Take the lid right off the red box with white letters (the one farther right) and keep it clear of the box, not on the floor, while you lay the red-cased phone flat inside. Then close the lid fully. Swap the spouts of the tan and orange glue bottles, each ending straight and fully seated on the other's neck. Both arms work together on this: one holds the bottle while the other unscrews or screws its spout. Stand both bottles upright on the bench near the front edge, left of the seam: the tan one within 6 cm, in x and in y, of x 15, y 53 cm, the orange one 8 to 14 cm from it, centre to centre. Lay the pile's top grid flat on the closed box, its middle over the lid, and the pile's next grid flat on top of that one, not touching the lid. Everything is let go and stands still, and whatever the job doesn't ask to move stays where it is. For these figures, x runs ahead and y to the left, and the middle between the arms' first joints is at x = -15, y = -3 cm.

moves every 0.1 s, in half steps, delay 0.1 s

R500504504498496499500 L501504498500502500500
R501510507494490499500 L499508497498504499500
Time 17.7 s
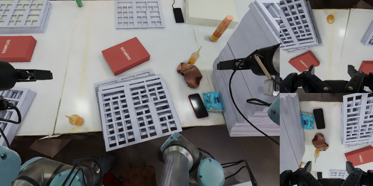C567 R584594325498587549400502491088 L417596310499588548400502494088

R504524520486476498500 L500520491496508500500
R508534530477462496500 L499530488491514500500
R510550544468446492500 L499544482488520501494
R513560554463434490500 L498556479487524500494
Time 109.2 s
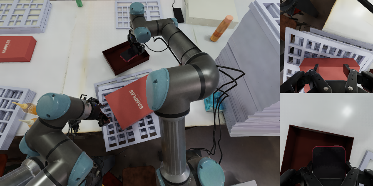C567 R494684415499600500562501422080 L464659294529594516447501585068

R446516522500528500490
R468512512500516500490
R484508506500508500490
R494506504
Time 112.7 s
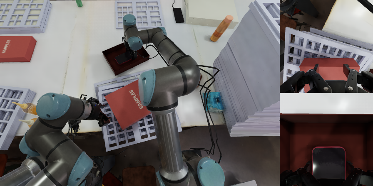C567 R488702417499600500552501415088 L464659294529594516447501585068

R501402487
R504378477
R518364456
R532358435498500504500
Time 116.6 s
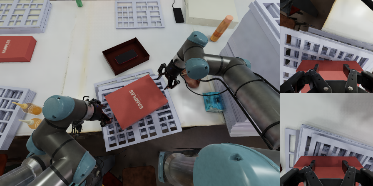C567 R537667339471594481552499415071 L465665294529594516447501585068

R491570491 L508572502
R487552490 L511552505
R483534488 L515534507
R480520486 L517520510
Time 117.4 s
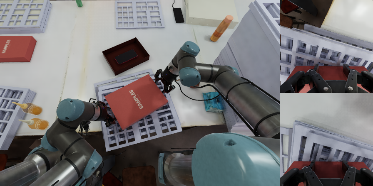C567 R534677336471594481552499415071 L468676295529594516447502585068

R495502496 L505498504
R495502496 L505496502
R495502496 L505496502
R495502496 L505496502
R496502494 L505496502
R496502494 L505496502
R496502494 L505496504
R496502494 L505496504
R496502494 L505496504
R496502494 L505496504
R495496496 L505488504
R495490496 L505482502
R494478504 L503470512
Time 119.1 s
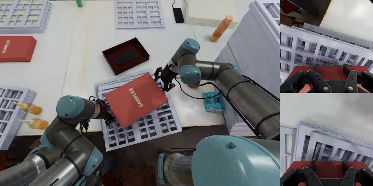C567 R533673340471594481552499415071 L467672299528595516447501585068

R461492662 L468486670502500501500
R457498680 L464492690
R454502688 L461496700
R453504694499500502500 L460498704
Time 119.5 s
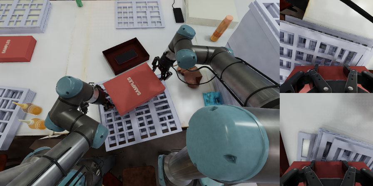C567 R529671361471594481552499415071 L463671320528595516447501585068

R453504694 L459498705503502499500
R452504696 L459500705
R450504695 L457500705
R450504695501500503500 L457500705
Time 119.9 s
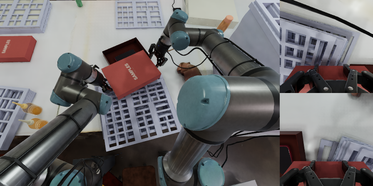C567 R524671385471594482552500415071 L458671344528595517447500585068

R450506695 L457500705502500501500
R454508688 L458504697
R455512680 L461508687
R461522658 L465516667
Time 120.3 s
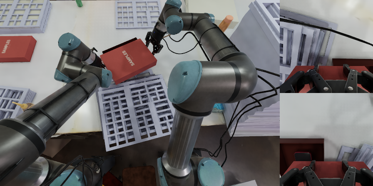C567 R519672409470594482552501415071 L453671368527595517447500585068

R464530640 L469524649
R469538616 L476532625
R473546598 L479540607
R477544573 L484538583
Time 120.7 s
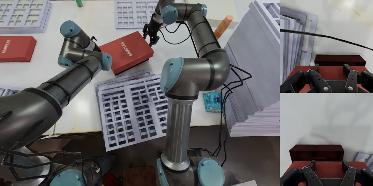C567 R515675426470594483552501415071 L450674385527595517447500585068

R481538555 L489534563
R484528535 L492524541
R489520519 L497514525
R490514508 L498506514
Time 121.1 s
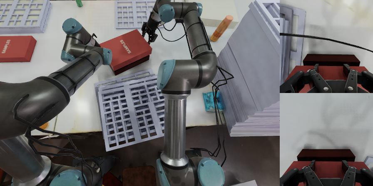C567 R514678433470594483552501415071 L448678392527595517447500585068

R492510503 L500502509
R494506499 L502500505
R495506498
R493504497
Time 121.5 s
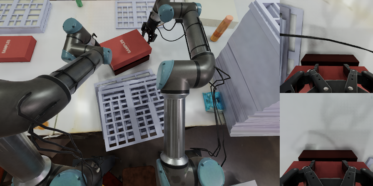C567 R514679433470594483552501415071 L448678393527595517447500585068

R493504497
R493504497
R494506495
R494506495
R494506495
R494504495
R495504498
R495502498
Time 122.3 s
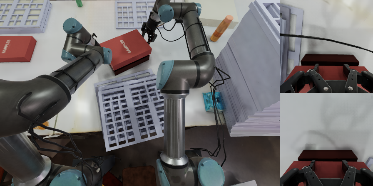C567 R514679433470594483552501415071 L448678393527595517447500585068

R495502498
R493502497 L502502501503502499500
R494504495 L502504501
R492508494502500501500 L500510500505502498500
R491510491504500500500 L499516497507500499500
R490510489509500500500 L498524495510500498500
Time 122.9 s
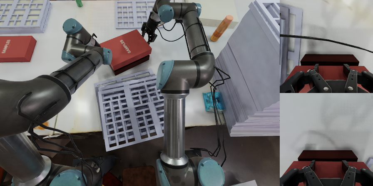C567 R514680433470594483552501414071 L448679393527594518448499585068

R490508489511500501500 L496528494512500499500
R490512489509500500500 L496530494510500498500
R489514491509500500500 L498528495509500500500
R491516491 L499526497
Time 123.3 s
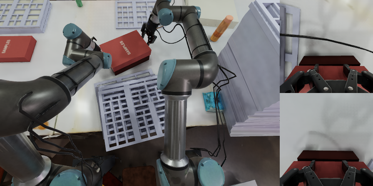C567 R513681432470594487552504414071 L447682392528594522448496585068

R492518494 L501524498
R493516497 L502520501
R495514498 L504516502
R496510500 L505512504
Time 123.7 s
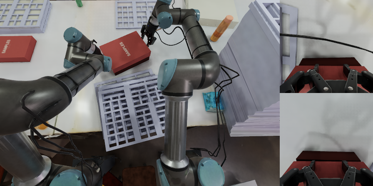C567 R513683432470595489551506414071 L447685392528593524448494585068

R497506503 L506508507
R496506505 L505506509
R497504507 L506502511
R498508505 L506500511
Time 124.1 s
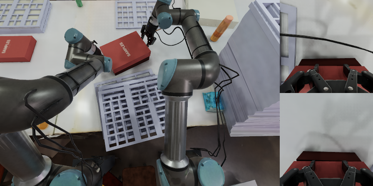C567 R513683433470595489551507415071 L447686393527593524448494585068

R498510505497498501500 L506500511
R498514504497498503500 L505498509499502502500
R499518502496498505500 L506498507497502503500
R499520502494498504500 L506500505
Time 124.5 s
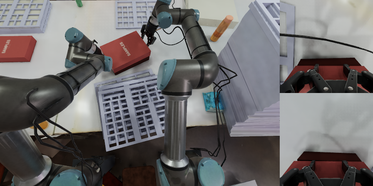C567 R513684434470595489552506415071 L447686393527593524448494585068

R497522501494500504500 L506500505496500505500
R497522501492500503500 L505504504495500502500
R496522500491500500500 L505508504494500499500
R496520500492500498500 L502510505493500497500
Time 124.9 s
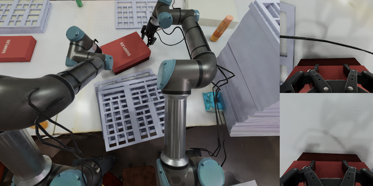C567 R513686434468594486552505415071 L447686394526594521448495585068

R496520500491500496500 L502512505491500496500
R495516498493500497500 L502510505494500495500
R495512498495500498500 L501506503
R495510498 L501504503
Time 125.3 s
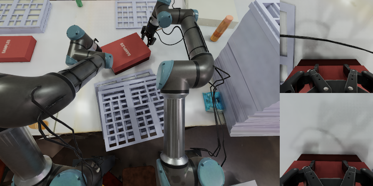C567 R513687434469594484552502414071 L448687394527594519448498585068

R495508498
R495506498
R495506498
R495506498
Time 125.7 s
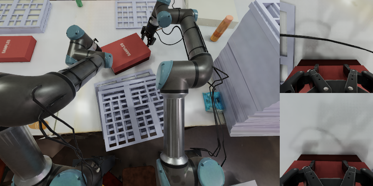C567 R513688434469594483552501414071 L448688394528594518448499585068

R495506496
R495504496
R495504496
R495504496
R495504498
R495504498
R495504498
R495504498
R495506498 L502502501
R495510498 L502506501
R495520498 L501516503
R495530498499498502500 L501524503502500501500
R493542497 L501534503
R494550495501498503500 L502540501503500503500
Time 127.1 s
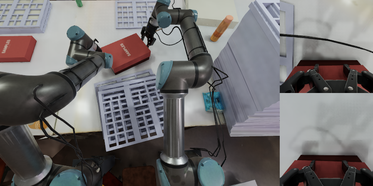C567 R513689435469594483552502414071 L447689394528594518448499585068

R494550495 L502542501
R495548496 L504540502
R495540496 L504534500
R495532496 L504528500
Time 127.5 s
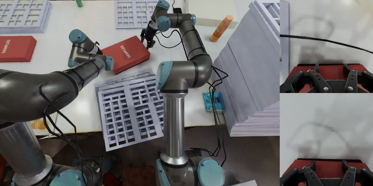C567 R513695434469594484552503415071 L447694395526595519448497585068

R495524498 L504520500
R495518496 L504514500
R495514496 L504508500
R495512496 L504506500
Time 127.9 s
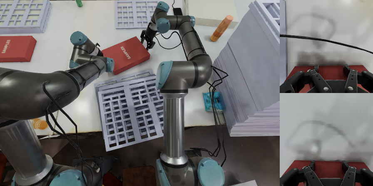C567 R513697435469594484552503415071 L447697395526595519448497585068

R495510496 L504504500
R495508496 L504502500
R495508496 L504502500
R495508496 L504502500
R495508496 L504502500
R495508496 L504502500
R495508496
R495508496
R495508496 L504502500
R495508496
R499508497 L501502498
R501508498 L497502497
R507500503 L491498491
R513494506 L482492487
R515460507 L470462480
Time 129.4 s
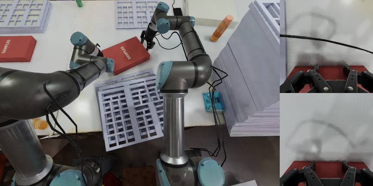C567 R513697435468594484552503415071 L447697394526595519448497585068

R515428505 L461434475
R506410477501514498500 L442406467
R500398447502526496500 L426388460498500504500
R488404396504548491500 L397382451495500506500
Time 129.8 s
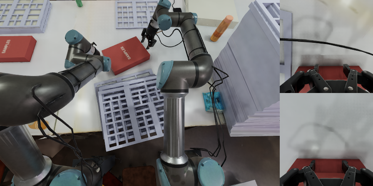C567 R515689434468594484550502413071 L441689391526595519448497585068

R480420352503566488500 L371382441492500512500
R472436316503580484500 L348386433489500515500
R468446292503588484500 L333386428488500517500
R467452278502592481495 L324388424488500517500
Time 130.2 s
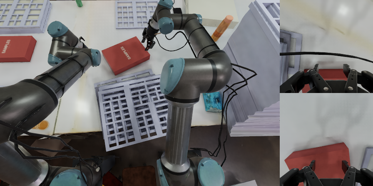C567 R513680420470595493528502404071 L428677385522596516448498585068

R468456272499596482495 L320388422487500518500
R467456269498596481493 L317388420487502518500
R469458270498598481490 L316388422487502518500
R468458272495598482500 L316388422487502518500
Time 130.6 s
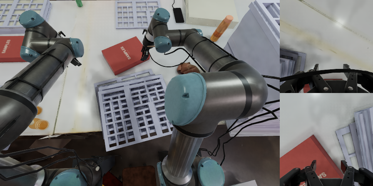C567 R508674390478597504484501401066 L404662375514598510448499586068

R468458272495598482500 L314390421487500518500
R468458272492598483500 L322392423487500518500
R468456272490596484500 L327396425487500518500
R470456273489596486500 L348408433489500515500
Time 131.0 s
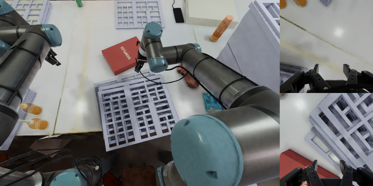C567 R504668363488599508446501416061 L382649366507600505449499586068

R470456273486596487500 L366420441490500513500
R470458273485596489500 L397438455493500510500
R470460273483596490500 L425452468494500508500
R470472282484586491500 L453468478498500505500
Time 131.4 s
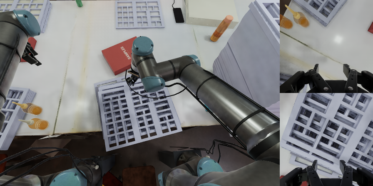C567 R499662335496600506417500444061 L367641359501600501449500586068

R472486292485576493500 L473480488
R478510318489554495500 L485488493
R480530341493536497500 L491492496
R486536377496520498500 L495494498
